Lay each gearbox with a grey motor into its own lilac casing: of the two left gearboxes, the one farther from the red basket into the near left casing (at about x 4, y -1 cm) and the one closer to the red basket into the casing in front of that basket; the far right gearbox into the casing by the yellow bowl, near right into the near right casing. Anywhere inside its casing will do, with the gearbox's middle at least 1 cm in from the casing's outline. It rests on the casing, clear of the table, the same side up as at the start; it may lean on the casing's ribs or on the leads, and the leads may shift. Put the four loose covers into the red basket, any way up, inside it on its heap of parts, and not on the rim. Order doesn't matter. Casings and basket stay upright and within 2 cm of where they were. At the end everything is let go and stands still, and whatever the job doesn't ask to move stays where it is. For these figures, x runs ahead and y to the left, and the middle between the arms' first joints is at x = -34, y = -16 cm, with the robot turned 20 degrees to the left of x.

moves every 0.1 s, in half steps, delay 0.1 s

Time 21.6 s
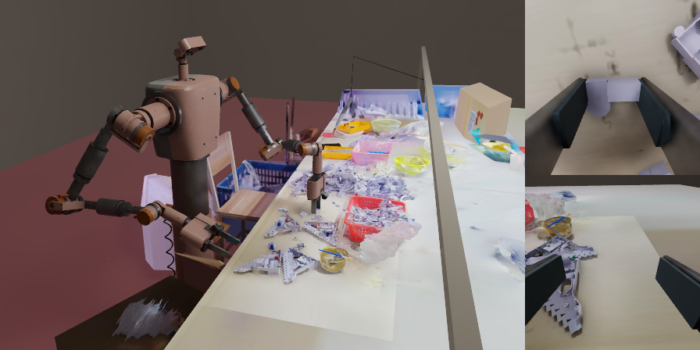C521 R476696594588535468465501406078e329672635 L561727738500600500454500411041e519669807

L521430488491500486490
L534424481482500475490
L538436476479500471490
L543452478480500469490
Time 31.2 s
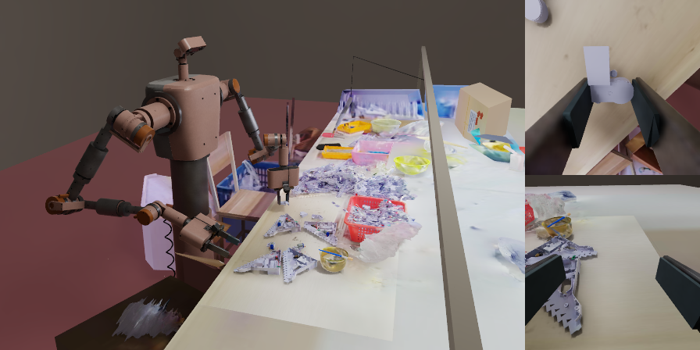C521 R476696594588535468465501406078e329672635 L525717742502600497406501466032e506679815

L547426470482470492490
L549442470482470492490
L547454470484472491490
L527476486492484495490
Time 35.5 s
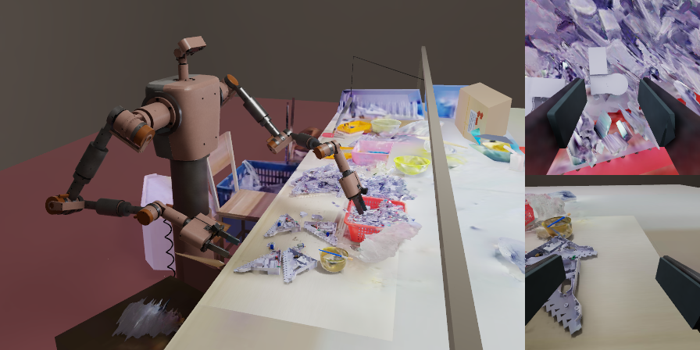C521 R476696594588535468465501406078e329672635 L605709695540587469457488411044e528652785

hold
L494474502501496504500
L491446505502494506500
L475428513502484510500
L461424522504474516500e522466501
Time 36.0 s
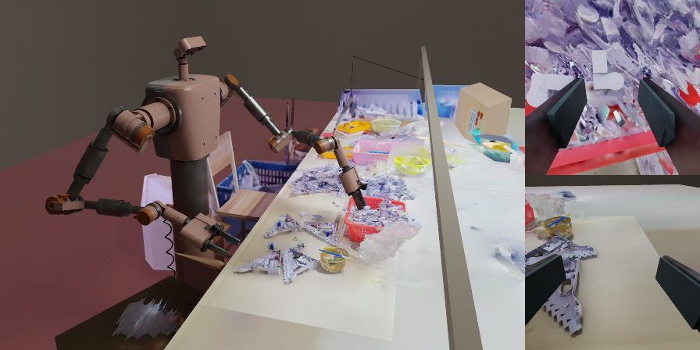C521 R476696594588535468465501406078e329672635 L603702697538588472461488409044e530649785

L456438525507474519500e520462497
L458452524507476519500
L475474513503486509500
L492492501
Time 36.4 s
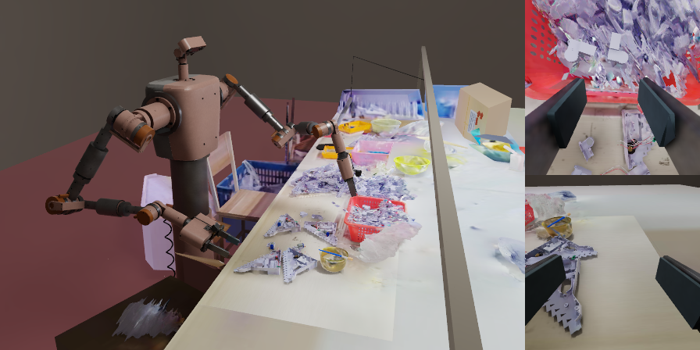C521 R476696594588535468465501406078e329672635 L595691703530594483482488402044e533644784

hold
hold
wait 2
L488514507500494506500e497508503
L454550527500478519500e486532507
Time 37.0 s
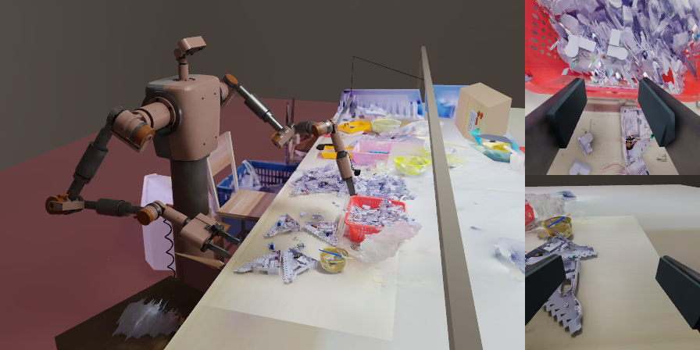C521 R476696594588535468465501406078e329672635 L594691702530594483483488402044e532645784

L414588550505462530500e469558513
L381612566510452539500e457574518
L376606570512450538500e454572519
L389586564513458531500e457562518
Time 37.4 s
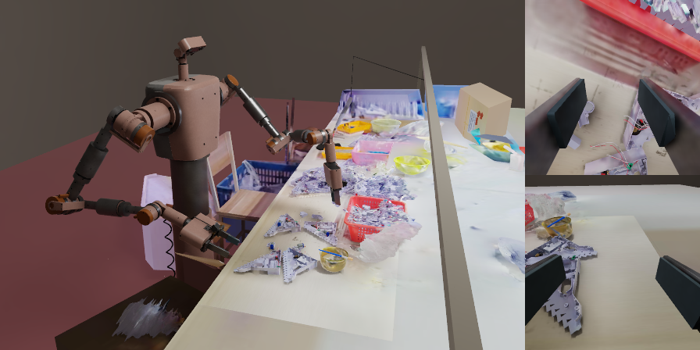C521 R476696594588535468465501406078e329672635 L576708713512599494516492402044e527654786

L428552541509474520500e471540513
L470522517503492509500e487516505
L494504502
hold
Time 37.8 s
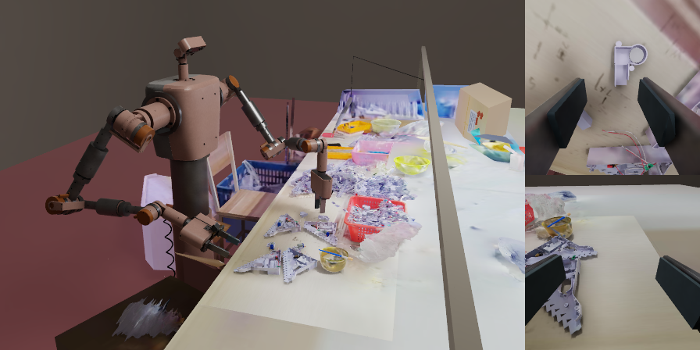C521 R476696594588535468465501406078e329672635 L563718720499600500532500405044e521662788

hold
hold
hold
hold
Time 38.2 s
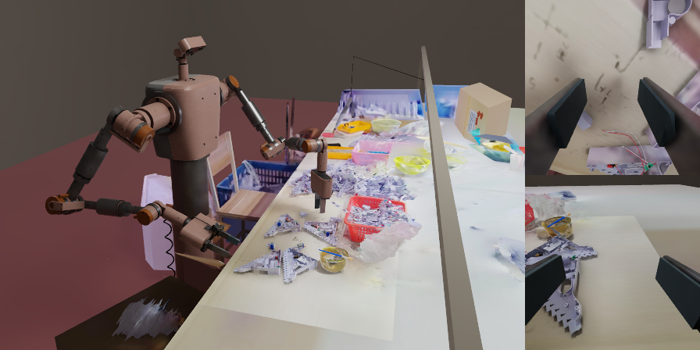C521 R476696594588535468465501406078e329672635 L563718720499600500532500405044e521662788

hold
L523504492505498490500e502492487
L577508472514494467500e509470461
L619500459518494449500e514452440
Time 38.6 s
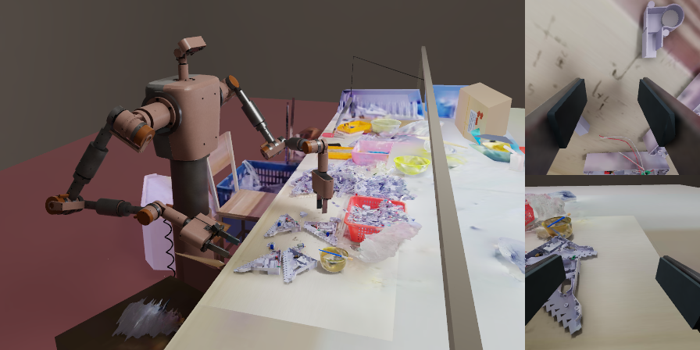C521 R476696594588535468465501406078e329672635 L571719718509599504535501406044e522660785

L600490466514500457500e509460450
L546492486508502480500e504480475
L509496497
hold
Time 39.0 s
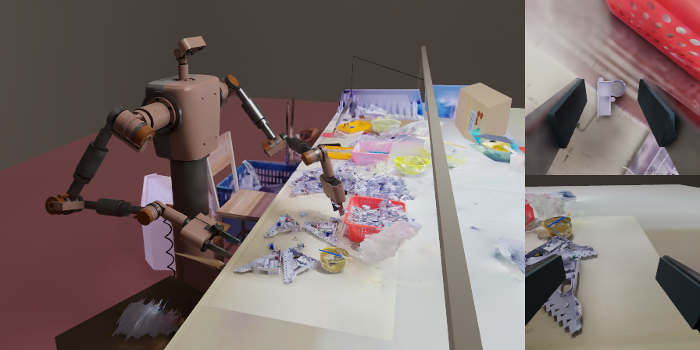C521 R476696594588535468465501406078e329672635 L584718714529595510535500406044e523654778

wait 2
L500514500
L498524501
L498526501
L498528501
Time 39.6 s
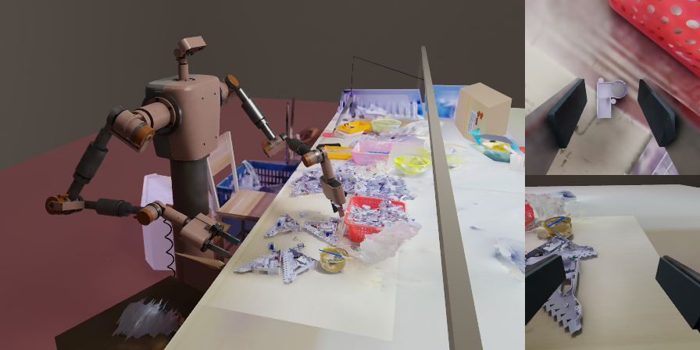C521 R476696594588535468465501406078e329672635 L584720714528595511535500406044e523655778

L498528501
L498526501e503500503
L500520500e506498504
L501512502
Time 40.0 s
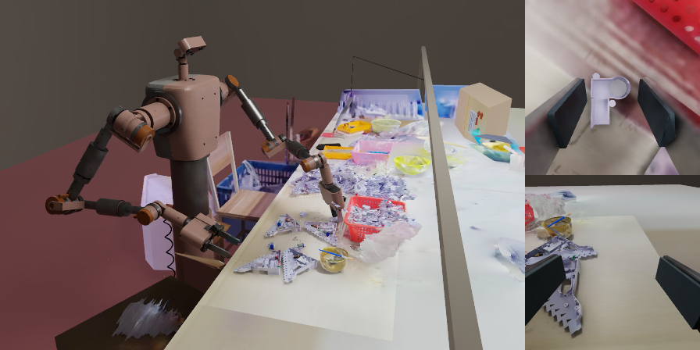C521 R476696594588535468465501406078e329672635 L582726713528595510534500406044e522656778

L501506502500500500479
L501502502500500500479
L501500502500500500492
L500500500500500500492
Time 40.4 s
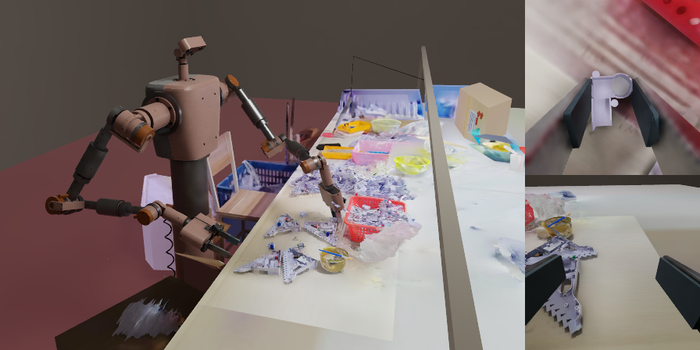C521 R476696594588535468465501406078e329672635 L583727713528595510534500406032e522655778

L502500499500500500492
L502478499
L502456499
L504438492490510495490
L509428488480518492490
L512418481478522491490
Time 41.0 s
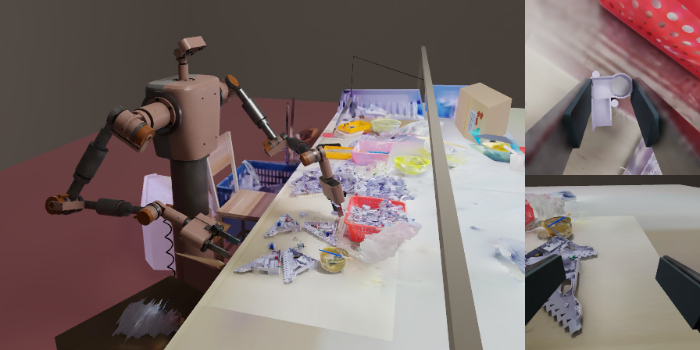C521 R476696594588535468465501406078e329672635 L583717711531595504530495405032e524655781

L518418479477524489490
L523418470475524490490
L528422465473522491490
L530432459476520492490
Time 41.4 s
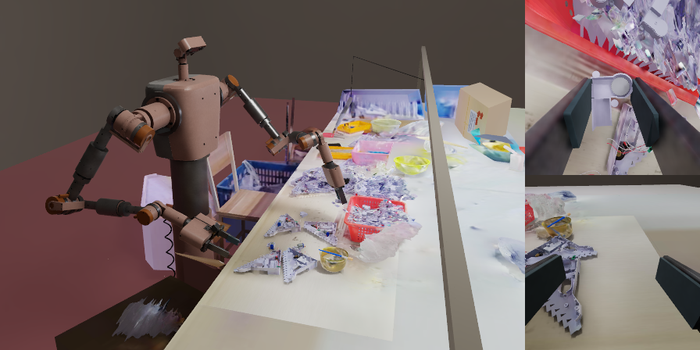C521 R476696594588535468465501406078e329672635 L587701706536592483512477403032e528655791

L531440457478520491490
L531454461487512494490
L528464466
L517480481
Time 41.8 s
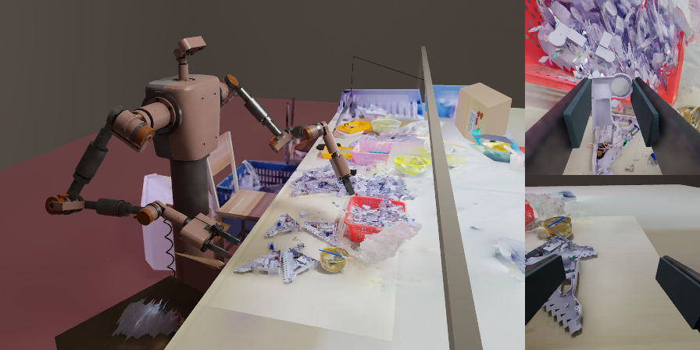C521 R476696594588535468465501406078e329672635 L594690699538587468500465406032e531652794

L504492492e508486497
Le506492504
hold
hold
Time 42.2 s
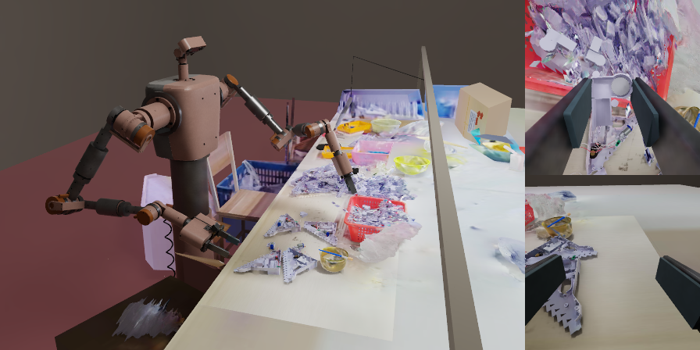C521 R476696594588535468465501406078e329672635 L594688696537587467499464407032e532649791

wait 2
L505506492e499496492
L521518471e498488471
L536536453499498503490e496480448
L540544441e491472433
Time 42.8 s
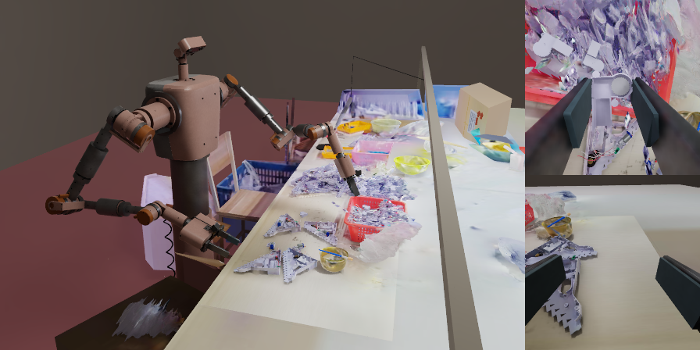C521 R476696594588535468465501406078e329672635 L598691693537587467500465406032e532647788

L537548444e488470432
L529544458502500499490e489472440
L514528474e491482463
L503512490e496492484
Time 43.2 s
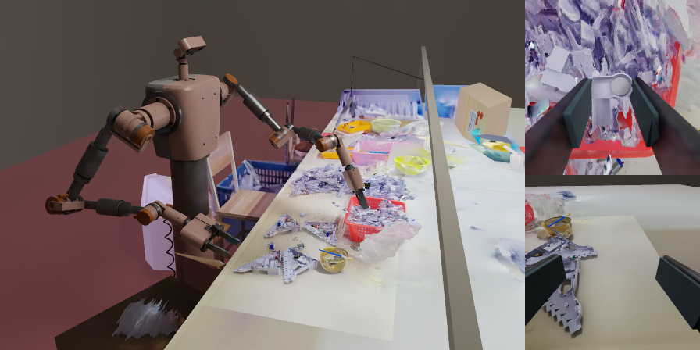C521 R476696594588535468465501406078e329672635 L605700683537587467500465406032e530642776

hold
hold
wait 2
L503510497
L506522494
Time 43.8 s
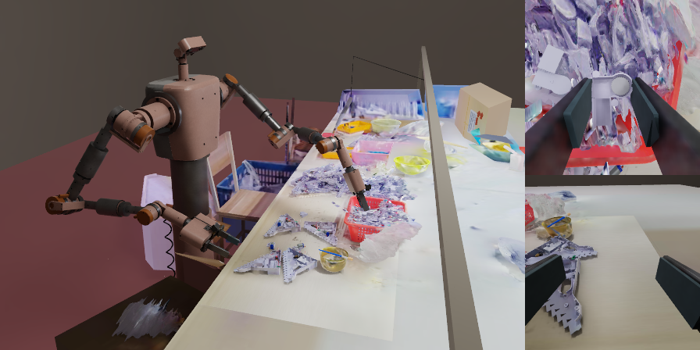C521 R476696594588535468465501406078e329672635 L605701682537587467500465406032e530641774

L506522494
L503522497e506490500
L500526500e506492504
L501520504
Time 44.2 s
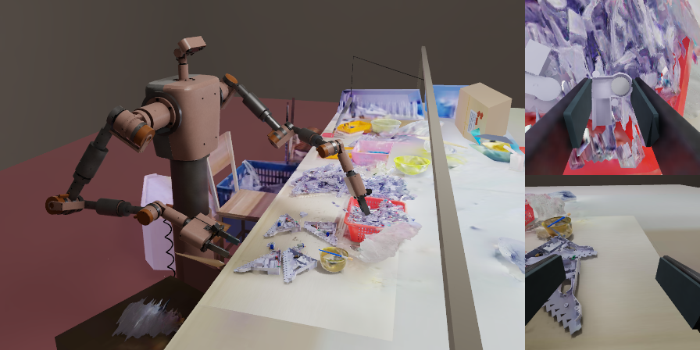C521 R476696594588535468465501406078e329672635 L606705680537587466500464407031e529640772

L501514504
L500506500500500500514
L500502500500500500513
hold
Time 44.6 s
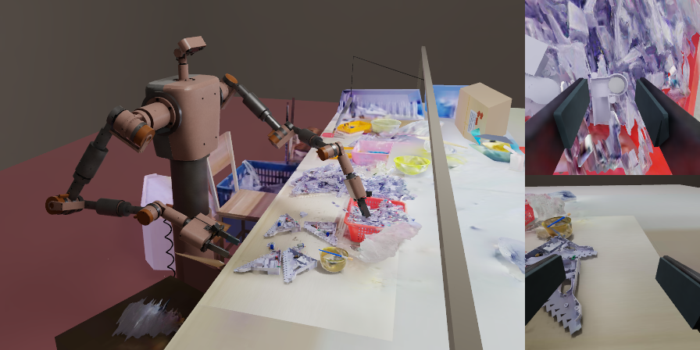C521 R476696594588535468465501406078e329672635 L606707681537587467500464407042e530640772

hold
hold
hold
L495474504503502501500
L490446508505506502500
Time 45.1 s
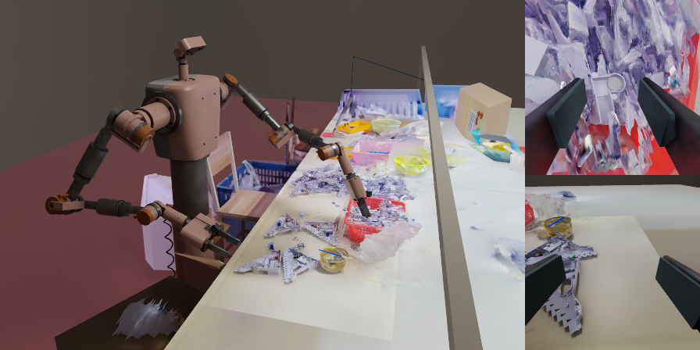C521 R476696594588535468465501406078e329672635 L605707681537587467500465406044e530639773

L476430517510518505513
L465426527515526507513
L460438531515526507500
L460452531515528507500
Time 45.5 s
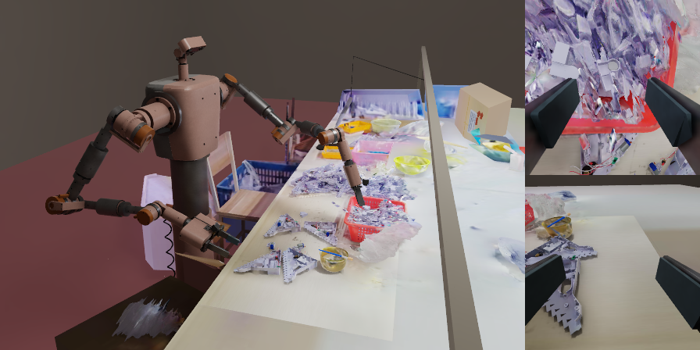C521 R476696594588535468465501406078e329672635 L599692686528591471485474405057e534635776

L479474518508516505500
L498490505
hold
hold
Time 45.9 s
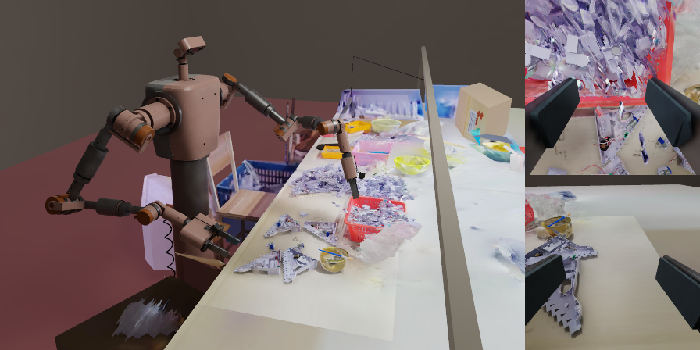C521 R476696594588535468465501406078e329672635 L595689688523593473478478405057e535633778

L489508506502502499500e500508506
L465530526510512503500e497528522
L430556549517524507500e495548540
L399578575520532510500e490568561
L372588593525538510500e482580574
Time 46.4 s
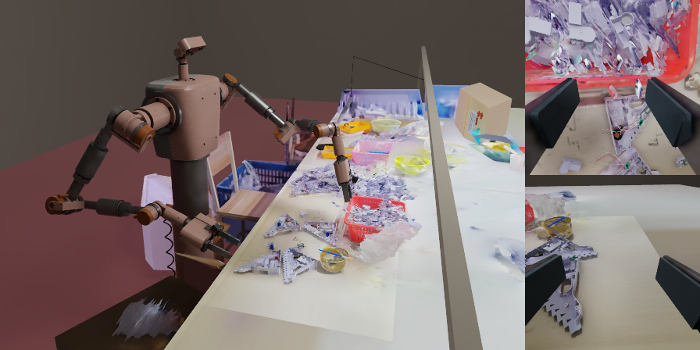C521 R476696594588535468465501406078e329672635 L583698697516596479464486408057e534641786

L358588607528542513500e477580578
L355576612526544514500e473572578
L365562608522538513500e471564574
L391542586517532511500e474548558
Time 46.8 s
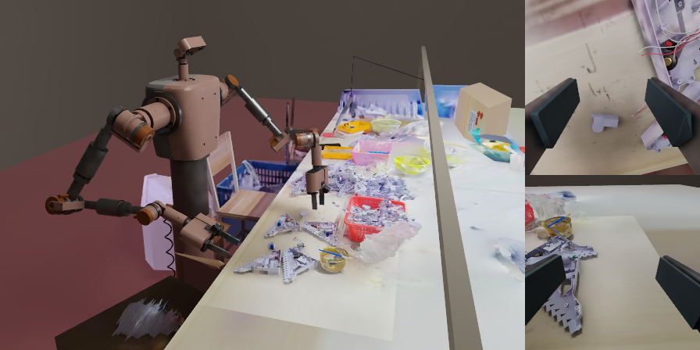C521 R476696594588535468465501406078e329672635 L557713717505600493441498419057e530654798

L432524554509520507500e483528536
L474510522503506503500e493510515
L496504506
hold
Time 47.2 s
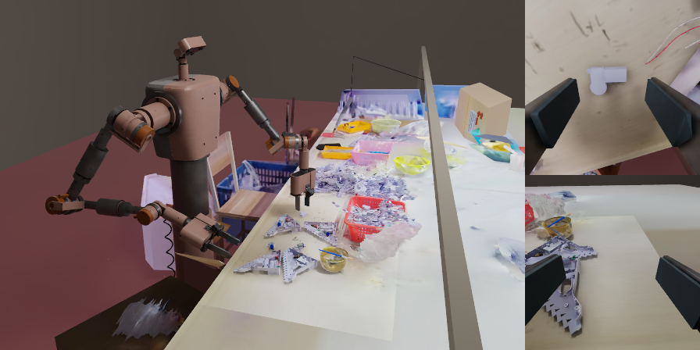C521 R476696594588535468465501406078e329672635 L544718727500600500432499427057e527660806

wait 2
L503510503
L506522504
L508526505e472532493
L504518505e466536487
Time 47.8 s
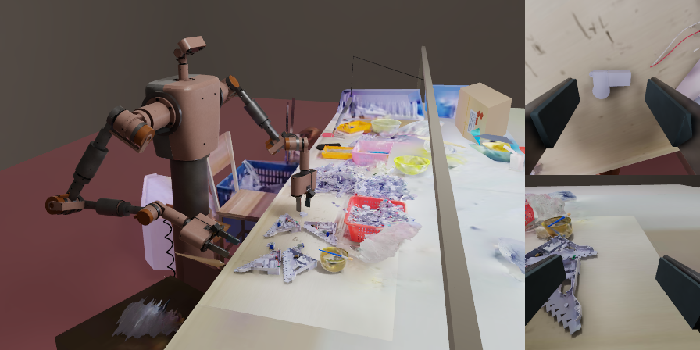C521 R476696594588535468465501406078e329672635 L546720728501600500432500427057e526661806

L498520501
L497526499
L500528500
L500518500e474524488
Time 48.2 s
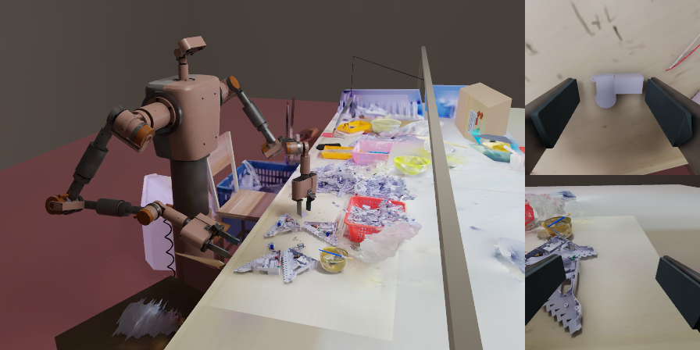C521 R476696594588535468465501406078e329672635 L547725729500600500432500427057e522666805

L500510500e471526485
L497510499
L498506501501500502474
L500502500501500502474
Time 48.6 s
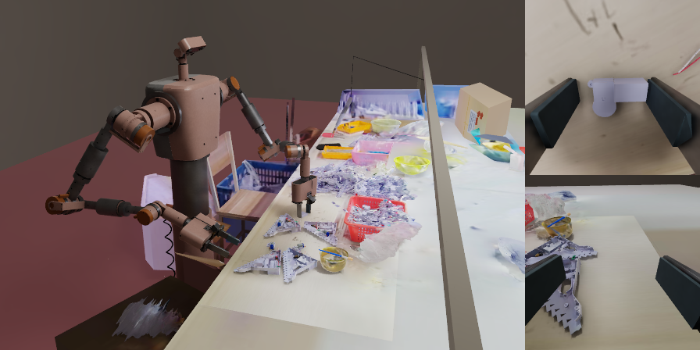C521 R476696594588535468465501406078e329672635 L546727729500600500432500427049e518669804

L499500498500500500491
L499500498500500500492
L500500500500500500492
L500478500
L502456499
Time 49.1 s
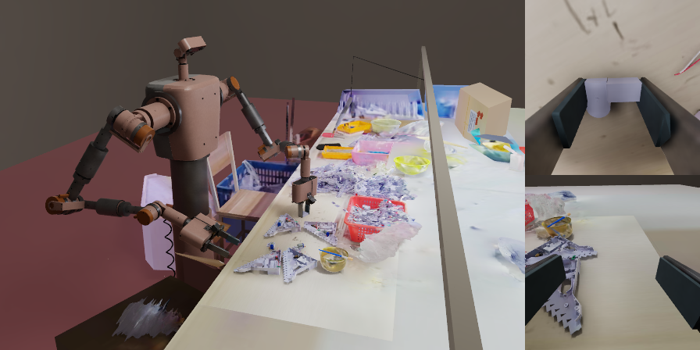C521 R476696594588535468465501406078e329672635 L546727729500600501432500427040e518669804

L511434496491500488490
L521424493485500476490e492510520
L528418490481500471490e492510520
L536418489481500471490
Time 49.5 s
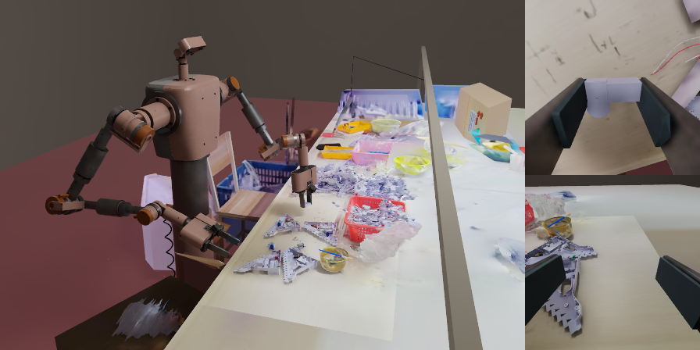C521 R476696594588535468465501406078e329672635 L550711727513599491432503427040e519668806

L548422485481500471490
L556426484480500469490
L558434485480500469490
L558442485483500470490e495504517
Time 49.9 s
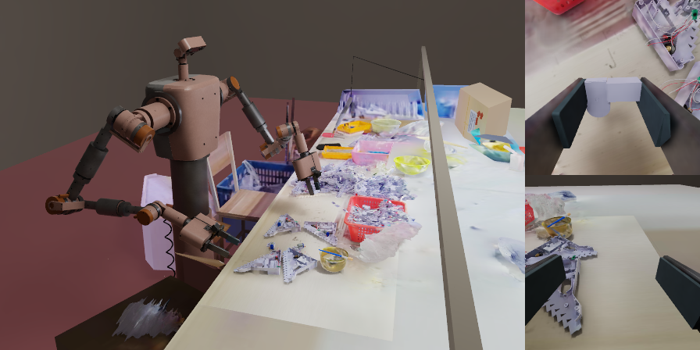C521 R476696594588535468465501406078e329672635 L560697724532592479433507426040e520668809

L552456485489500483490e501498497
L544466486496500495490
L525480493
L508494497
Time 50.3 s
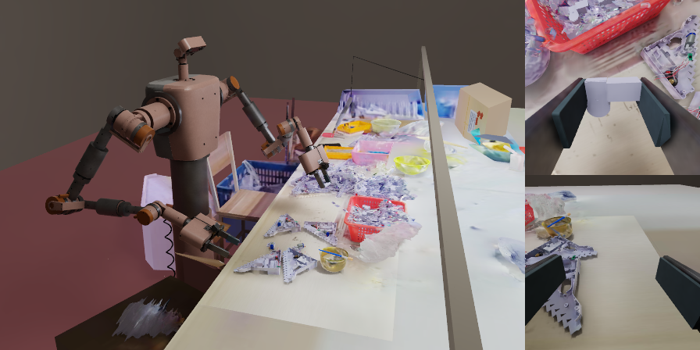C521 R476696594588535468465501406078e329672635 L571688722543587474434510425040e522666810

hold
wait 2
L506502498e502498499
L520504491e504494494
L539510479e509488484
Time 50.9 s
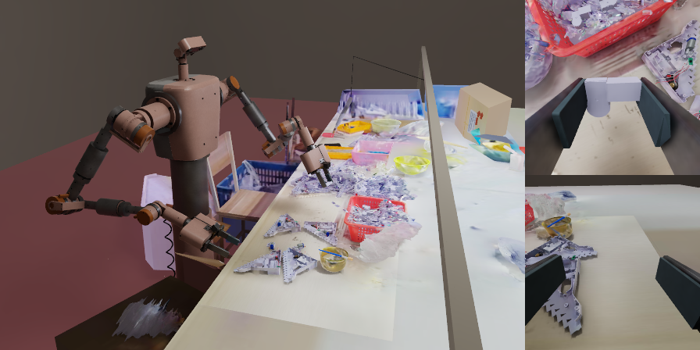C521 R476696594588535468465501406078e329672635 L571689722542587474434510425040e523665809

L557514471502502499490e515482477
L572518470e520474472
L584520468e522470467
L591522469e522466462
